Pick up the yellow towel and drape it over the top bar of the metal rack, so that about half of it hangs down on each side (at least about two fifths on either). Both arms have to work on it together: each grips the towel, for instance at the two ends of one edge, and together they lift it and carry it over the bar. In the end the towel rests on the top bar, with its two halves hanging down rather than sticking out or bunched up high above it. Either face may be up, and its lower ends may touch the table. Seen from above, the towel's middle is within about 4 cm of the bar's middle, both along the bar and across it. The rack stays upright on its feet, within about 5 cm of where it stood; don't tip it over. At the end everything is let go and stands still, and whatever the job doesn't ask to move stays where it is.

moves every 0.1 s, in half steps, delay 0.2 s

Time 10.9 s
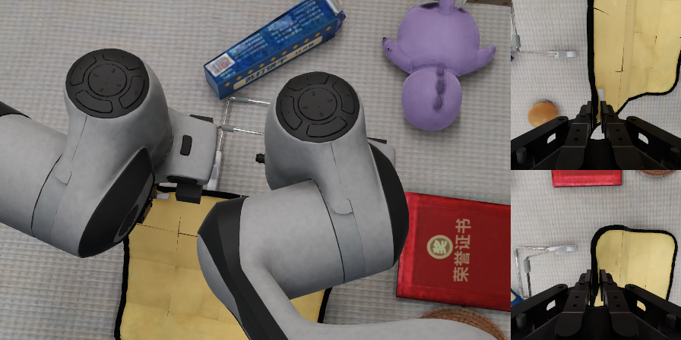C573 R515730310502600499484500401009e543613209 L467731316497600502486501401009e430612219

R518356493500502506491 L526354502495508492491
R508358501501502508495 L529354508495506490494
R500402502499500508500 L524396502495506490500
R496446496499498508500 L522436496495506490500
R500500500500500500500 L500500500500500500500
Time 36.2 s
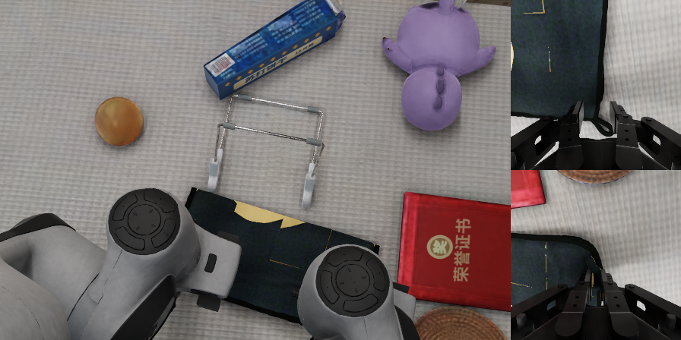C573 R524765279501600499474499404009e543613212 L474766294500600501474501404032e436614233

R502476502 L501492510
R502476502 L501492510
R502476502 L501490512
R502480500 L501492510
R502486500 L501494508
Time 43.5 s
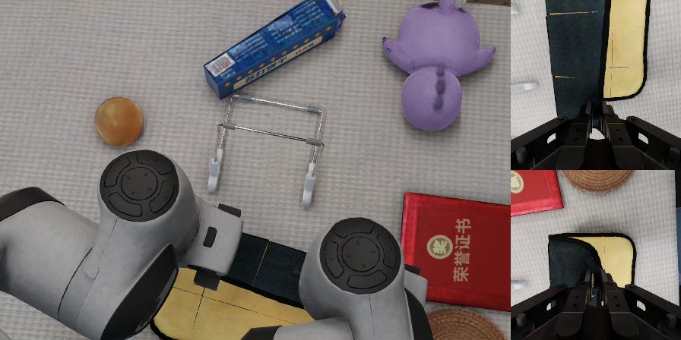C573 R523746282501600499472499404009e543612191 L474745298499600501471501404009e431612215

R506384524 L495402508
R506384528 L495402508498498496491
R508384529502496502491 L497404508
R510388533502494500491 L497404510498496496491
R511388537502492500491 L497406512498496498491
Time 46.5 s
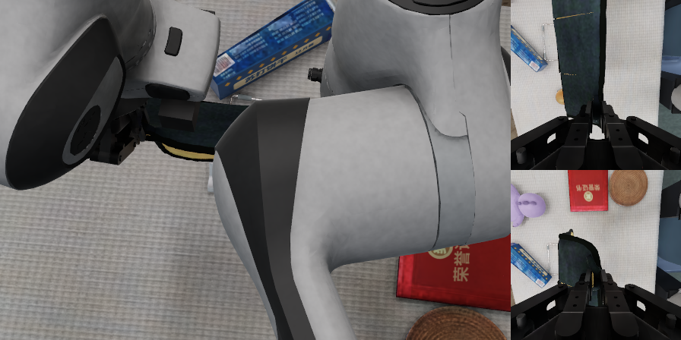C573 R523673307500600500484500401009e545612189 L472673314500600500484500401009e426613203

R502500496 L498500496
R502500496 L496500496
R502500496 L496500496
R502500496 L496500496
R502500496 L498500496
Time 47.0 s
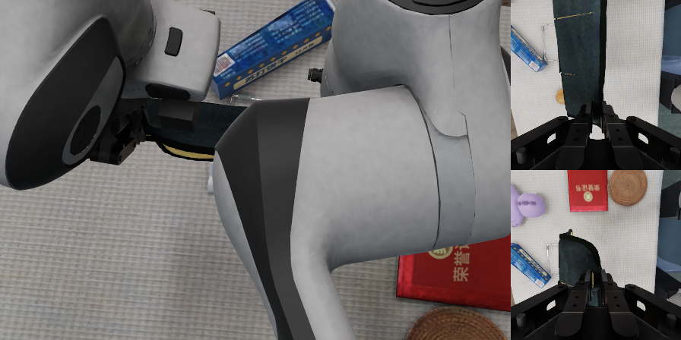C573 R523673307500600500484500401009e545612189 L472673314500600500484500401009e426613203

R502500496 L498500496
R502500496 L498500496
R502500496 L498500496
R502500496
R502500496
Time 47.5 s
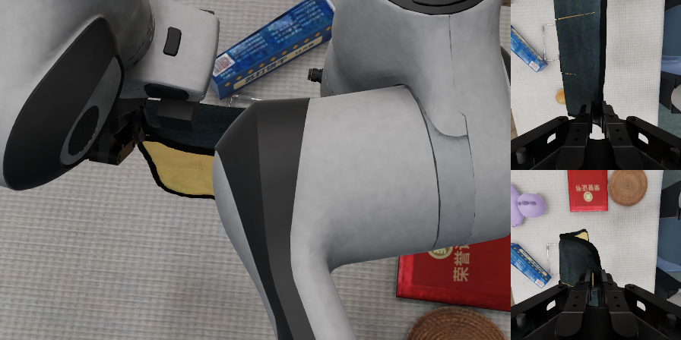C573 R523673307500600500484500401009e545612189 L471673314500600500484500401009e426613203

R502500496 L498504498
R502500496 L498504500
R502502496
R502502498
hold
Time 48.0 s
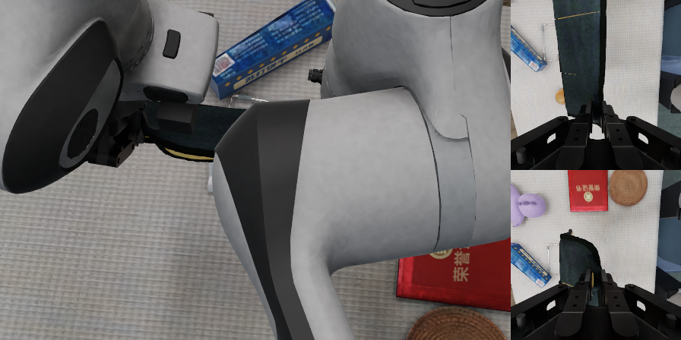C573 R523673306500600500484500401009e545612188 L471673314500600500484500401009e426613202

hold
hold
hold
hold
hold
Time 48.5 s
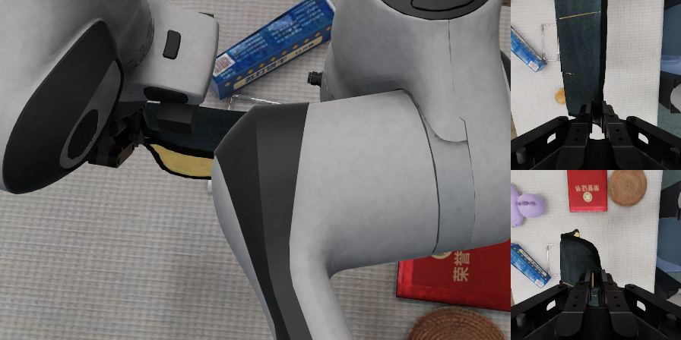C573 R523673306500600500485500401009e545612188 L471673314500600500484500401009e426613202

hold
hold
hold
hold
hold
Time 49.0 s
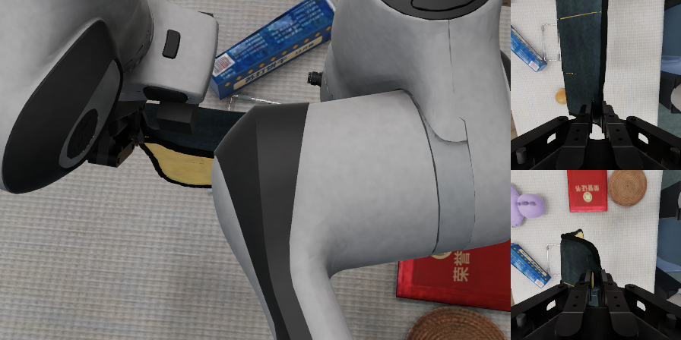C573 R523673306500600500485500401009e545612188 L471673314500600500484500401009e426613202

hold
hold
hold
hold
hold
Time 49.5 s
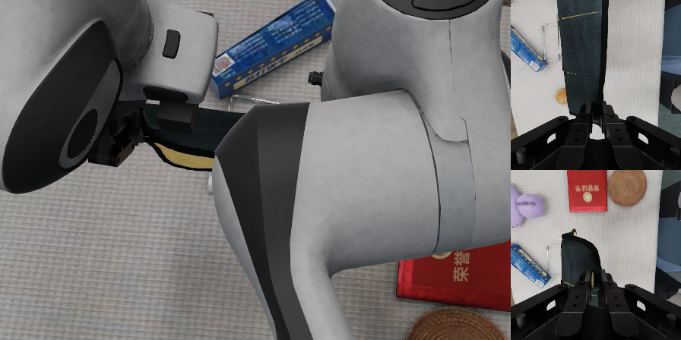C573 R523673306500600500484500401009e545612188 L471673314500600501484501401009e426613202

hold
hold
hold
hold
hold
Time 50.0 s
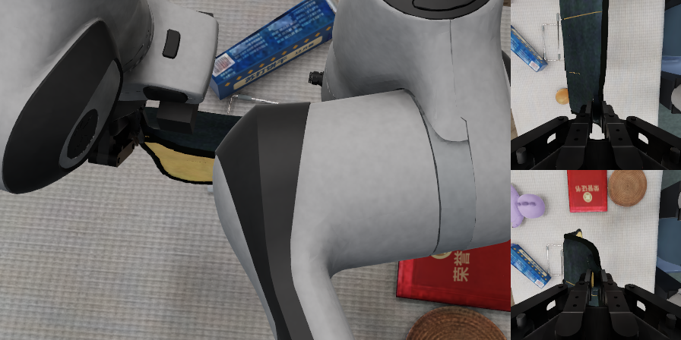C573 R523673306500600500484500401009e545612188 L471673314500600501484501401009e426613202

hold
hold
hold
hold
hold
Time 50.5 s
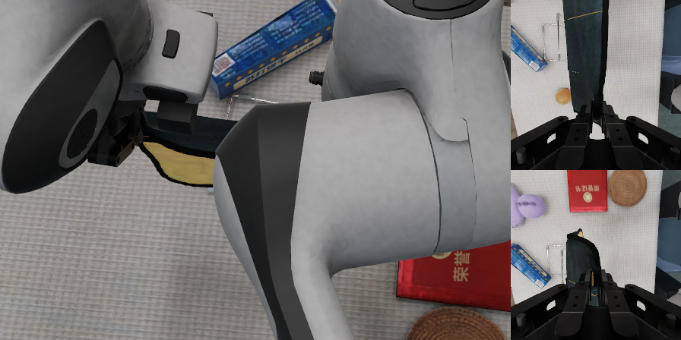C573 R523673306500600500484500401009e545612188 L471673314500600500484501401009e426613202

hold
hold
hold
hold
hold
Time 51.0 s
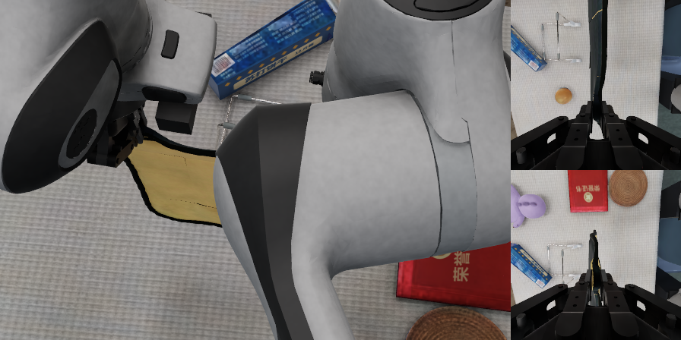C573 R523673306500600500484500401009e545612188 L471673314500600500484500401009e426613202

hold
hold
hold
hold
hold
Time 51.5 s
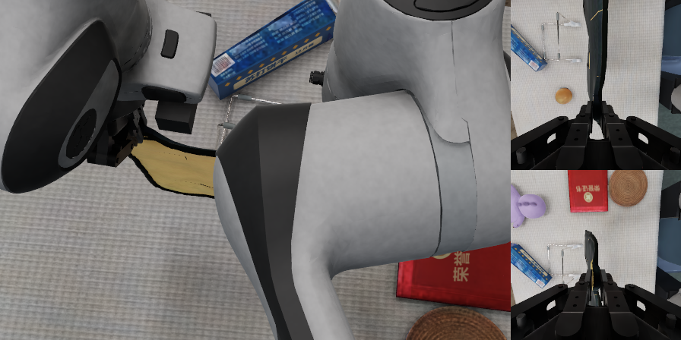C573 R523673306500600500484500401009e545612188 L471673314500600500484500401009e426613202

hold
hold
hold
hold
hold
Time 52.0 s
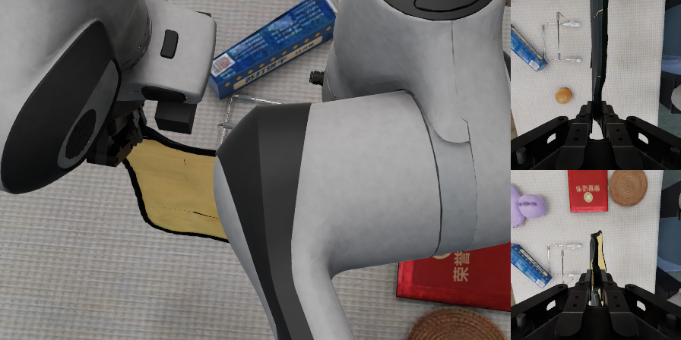C573 R523673306500600500484500401009e545612188 L471673314500600501484501401009e426613202

hold
hold
hold
hold
hold
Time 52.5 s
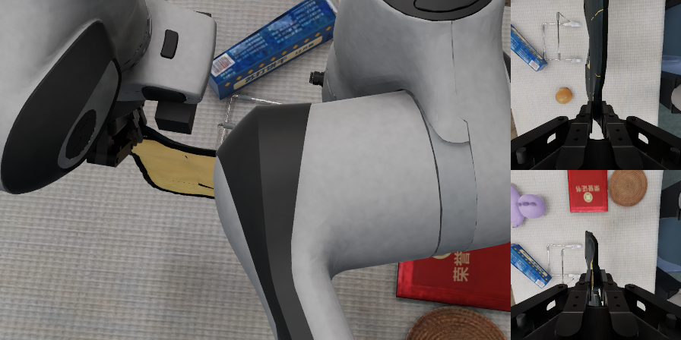C573 R523673306500600500484500401009e545612188 L471673314500600501484501401009e426613202

hold
hold
hold
hold
hold
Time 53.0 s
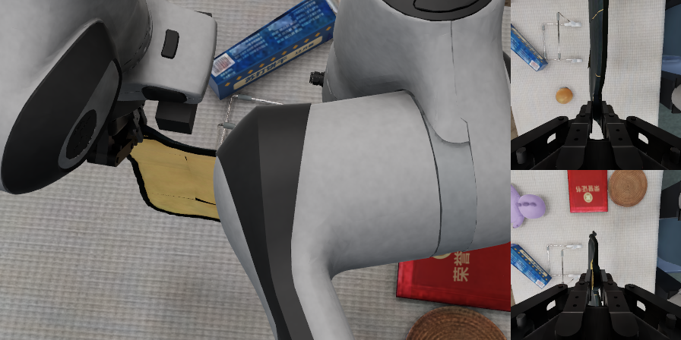C573 R523673306500600500484500401009e545612188 L471673314500600501484501401009e426613202

hold
hold
hold
hold
hold
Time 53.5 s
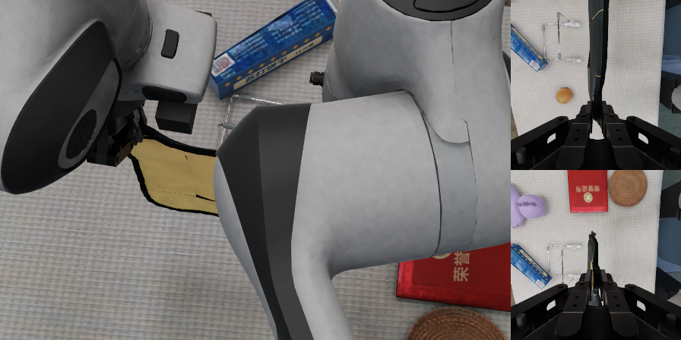C573 R523673306500600500484500401009e545612188 L471673314500600501484501401009e426613202

hold
hold
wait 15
R499482508 L503482508
R501464516 L505464516
R505440538 L509442537
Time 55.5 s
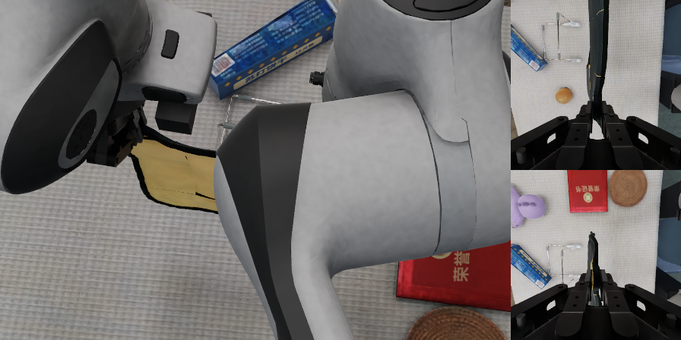C573 R523673306500600500484500401009e545612188 L471673314500600501484501401009e426613203

R508424560 L512428559
R512432581 L516436581
R513444595 L519448597
R512466585 L516468587
R513480591496502500491 L519484593496502502491
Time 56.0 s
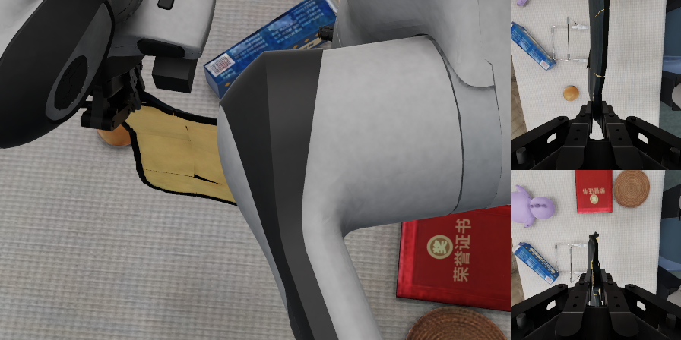C573 R525662312500600501484502401009e545612194 L472662320501600502484502401009e427612209

R515488593 L519492595
R512488583 L518494585
R514492587 L518496589
R515494591 L519498595
R511494573 L516498577
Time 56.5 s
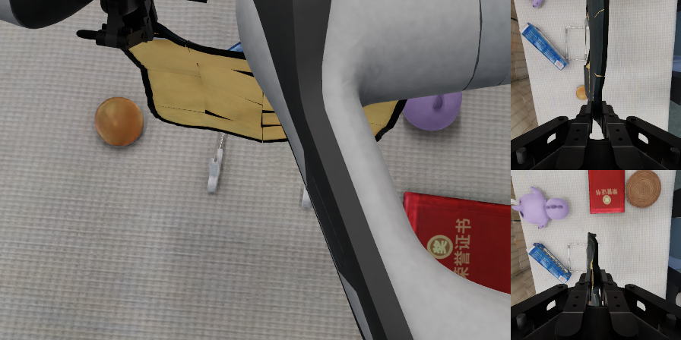C573 R527660328500600500483500401009e546613211 L474659336500600500484501401009e431613225

R511504573 L515510575
R511514571 L517520573
R510540559 L514546561
R510562549 L514568549
R506556534 L511562535
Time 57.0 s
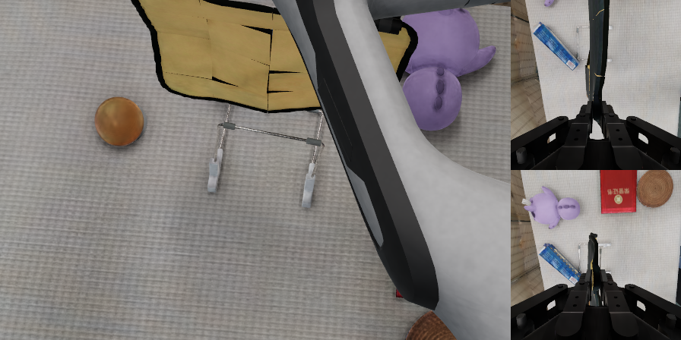C573 R529663341500600499482499402009e546616224 L476661349500600500484500401009e434616239

R506564522 L510572521
R503574508 L507580510
R502574500 L506580502
R502578496 L504584496
R501570492 L504578494
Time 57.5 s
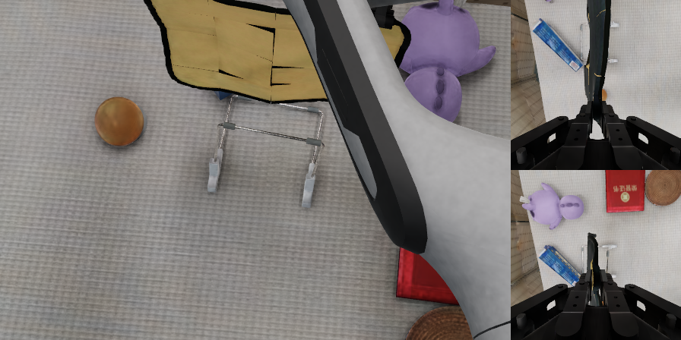C573 R530675347500600498482498402009e547618230 L477674355500600498484498401009e435618244

R503560492 L503568492
R503548492 L503556492506502500491
R503532492506498502491 L503540492506502500491
R504524494506498502491 L503532492506502500491
R502518494506498502491 L503526492
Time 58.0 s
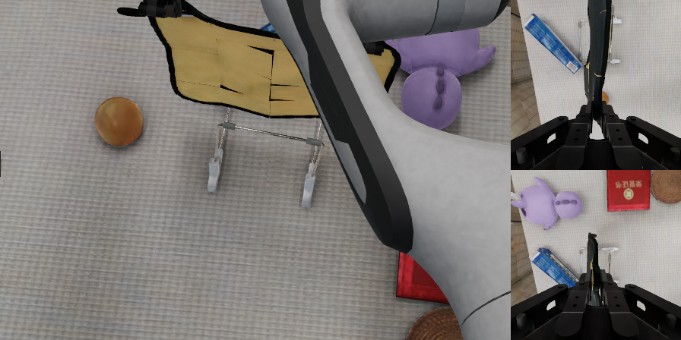C573 R530689347500600497482497402009e547618230 L477687355500600498484498401009e435618244

R502516494506498502491 L503522492
R502516494 L503522492
R502516494 L503522492
R502516494 L503522492
R502514494 L504522494
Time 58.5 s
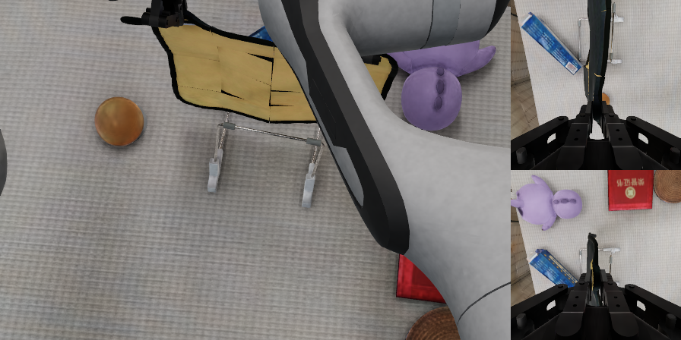C573 R530693347500600498482498402009e547618230 L477692355500600498483498401009e435618244

R502508494 L504516494
R502502496 L504510494
R502498496 L504506494
R502496496 L504504494
R502496496 L503502492
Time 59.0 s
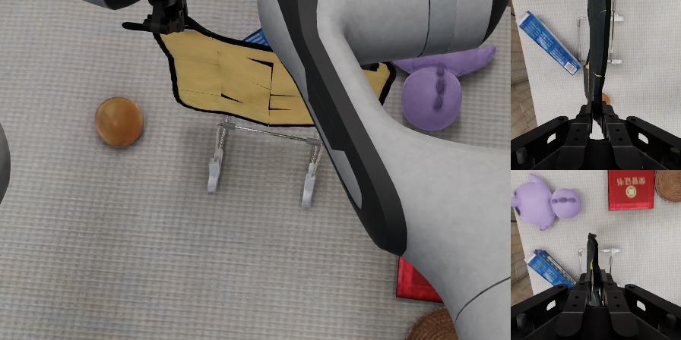C573 R530696346500600497482498402009e547618230 L477694355500600498483498401009e435618244

R502496496 L501500490
R502494494 L501498492
R501492492 L504498494
R499492490 L504498496
R499494492
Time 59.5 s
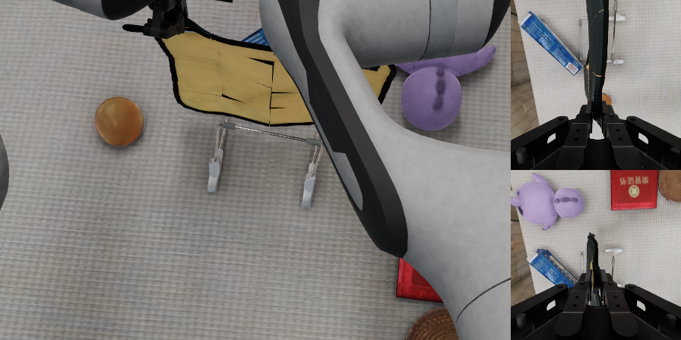C573 R530696347500600499483499402009e547618229 L478695355500600500483500401009e435617243

R498498496
L498502504
R496502502 L498502504
R496502502 L498502504
R496502504 L498502504
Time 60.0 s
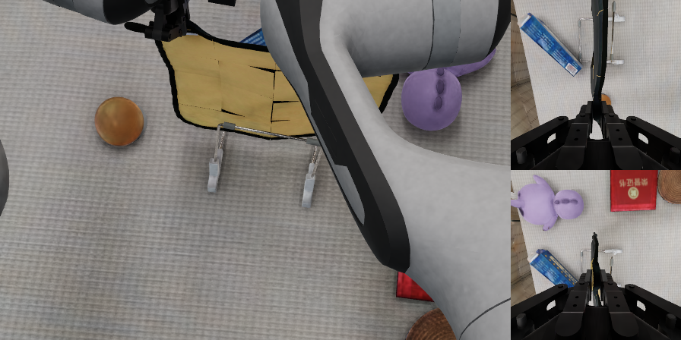C573 R531695345501600500483500401009e547617227 L478694354500600501482501402009e435617242

R496502504 L500502504
R498502504
hold
hold
R498502504
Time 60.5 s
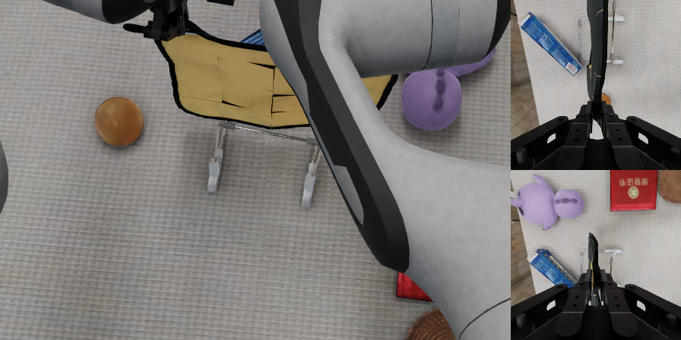C573 R530695345500600500483500401009e547617227 L478694354500600501482501402009e434617242

R498502504
R498502504
R498502504
hold
hold
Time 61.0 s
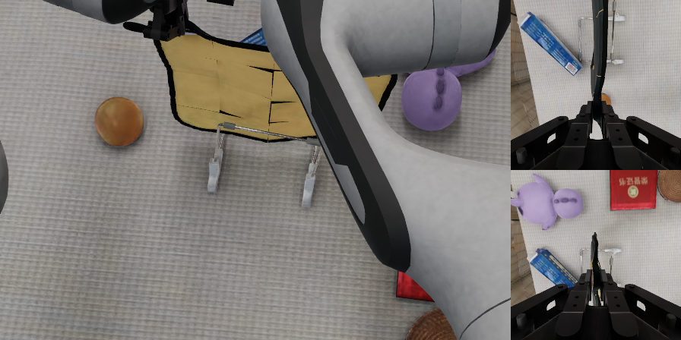C573 R530695345500600500483500402009e547617227 L478695354500600501483501402009e435617242

hold
R498498504 L502498504
R498498504 L502498504
R498496504
R498496502
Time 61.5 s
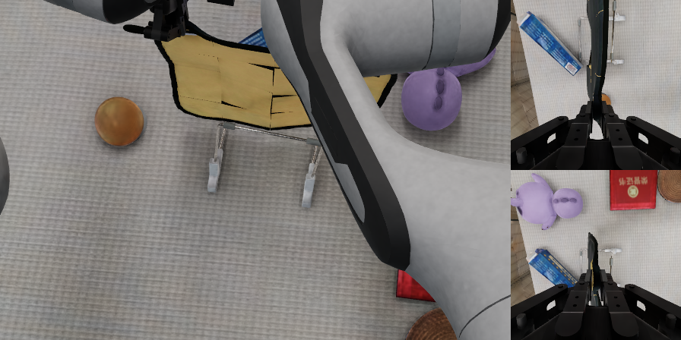C573 R530696345500600500483500401009e547617227 L478695354500600500483500401009e435617242

hold
hold
hold
hold
hold
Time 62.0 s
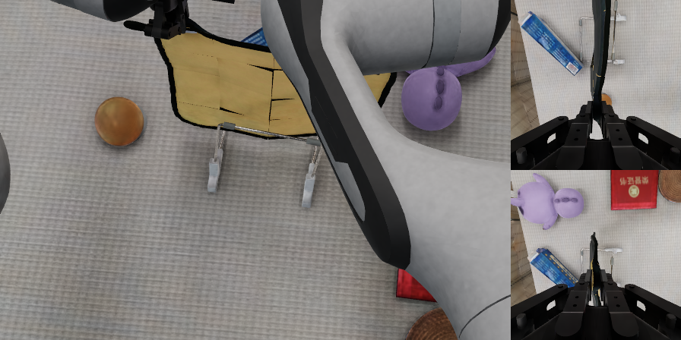C573 R530695346500600500483500401009e547617227 L478695355500600501483501401009e435617243

hold
hold
hold
hold
hold
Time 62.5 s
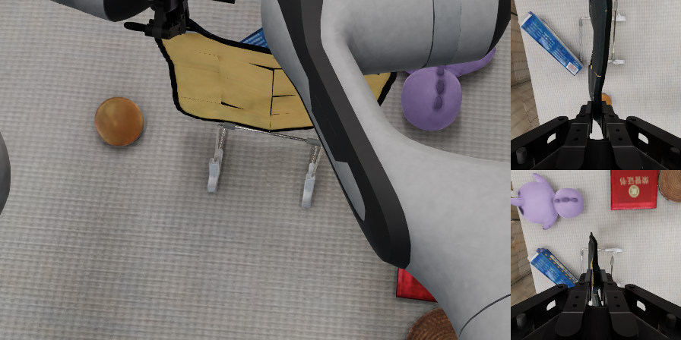C573 R530695346500600500483500401009e547617227 L478695355500600501483501401009e435617243

hold
hold
hold
hold
hold
